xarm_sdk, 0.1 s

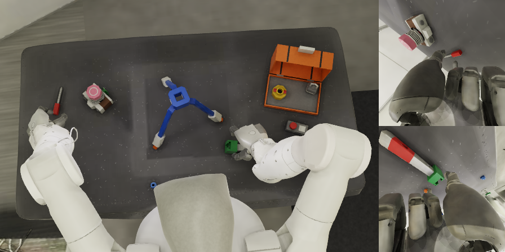R 361 -159 68, -2 16 -99, -100 8 3, 59, tips -55 -63 199, -52 -131 198, -23 -77 97, -4 -81 91, 15 -88 82. L 526 434 68, 35 -26 -90, 34 93 -13, 35, tips -46 75 198, -44 120 197, -21 75 100, -1 76 94, 18 83 84. Camera 75 26 1538, 24 -2 -97, -10 -100 0
right.set_servo_cartesian([361.1, -158.9, 67.9, 178.0, 8.8, -95.0])
right.set_gripper_position(527)
right.move_thumb(-55.0, -62.8, 198.8)
right.move_index(-51.5, -131.3, 197.8)
right.move_middle(-23.1, -77.5, 96.9)
right.move_ring(-3.6, -80.6, 90.8)
right.move_little(15.4, -87.6, 81.9)
left.set_servo_cartesian([525.6, 434.0, 67.9, -171.5, 24.4, 163.2])
left.set_gripper_position(303)
left.move_thumb(-46.1, 75.4, 198.0)
left.move_index(-43.8, 119.6, 197.4)
left.move_middle(-20.5, 75.3, 100.5)
left.move_ring(-1.0, 76.0, 94.4)
left.move_little(18.2, 82.8, 84.4)

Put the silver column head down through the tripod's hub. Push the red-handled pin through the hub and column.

right.set_servo_cartesian([360.8, -158.9, 67.8, 178.1, 8.8, -95.0])
right.set_gripper_position(546)
right.move_thumb(-55.1, -62.9, 198.8)
right.move_index(-51.3, -130.9, 197.8)
left.set_servo_cartesian([528.3, 439.6, 63.0, -173.6, 26.1, 163.4])
left.set_gripper_position(325)
left.move_thumb(-46.1, 75.5, 198.0)
left.move_index(-43.7, 119.1, 197.3)
left.move_middle(-20.6, 75.3, 100.4)
left.move_ring(-1.0, 76.1, 94.3)
